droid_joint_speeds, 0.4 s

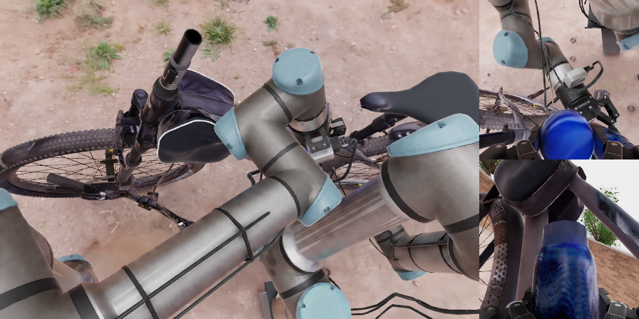R joints 19 -64 144 -61 -21 -48, 406 -234 547, 78 62 12, 49 -71 50, 70. L joints 27 -82 95 -120 -103 -68, 340 -278 719, -8 -34 -94, -8 94 -34, 63. Camera 77 -2 1422, 35 -13 -93, -16 -98 8

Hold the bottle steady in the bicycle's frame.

[-0.55, -0.26, -0.04, 0.18, -0.58, 0.53, 0.66, 0.00, 0.00, 0.00, 0.00, 0.00, 0.00, 0.74]
